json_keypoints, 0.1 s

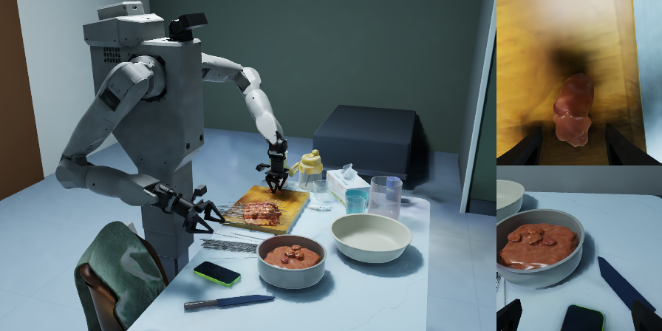R 381 -349 189, 94 -1 -34, -1 -100 2, 89. L 379 332 47, -1 0 -100, 26 97 0, 53. Camera 976 -1648 915, -33 88 -34, 94 35 0
{"right": {"points": [268.0, -347.8, 229.8, 381.3, -295.0, 188.3, 380.4, -403.9, 190.1]}, "left": {"points": [379.6, 331.1, 167.1, 388.2, 366.8, 47.2, 369.4, 296.4, 47.0]}}

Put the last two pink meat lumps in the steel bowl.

{"right": {"points": [267.4, -347.3, 227.1, 380.7, -294.3, 185.7, 379.8, -403.2, 187.2]}, "left": {"points": [380.2, 329.9, 160.1, 388.8, 365.6, 40.1, 369.8, 294.9, 40.0]}}
